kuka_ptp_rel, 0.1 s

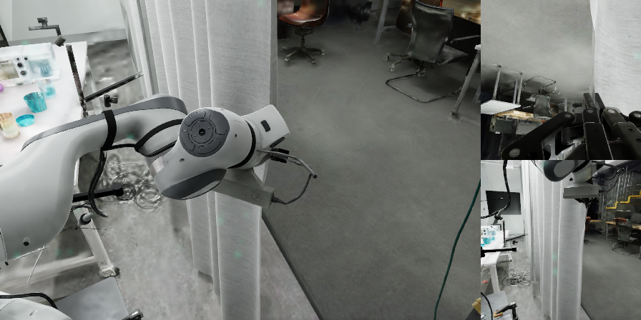R joints 41 -28 -42 -126 15 147 -47, 598 -1 542, 65 40 -64, -54 84 -3, 3. Camera 201 -496 1027, 42 66 -62, 84 -54 0

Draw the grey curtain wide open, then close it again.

PTP_REL {A1 0.27, A2 0.62, A3 0.55, A4 0.15, A5 0.14, A6 0.52, A7 0.66}
GRIP(0.4)
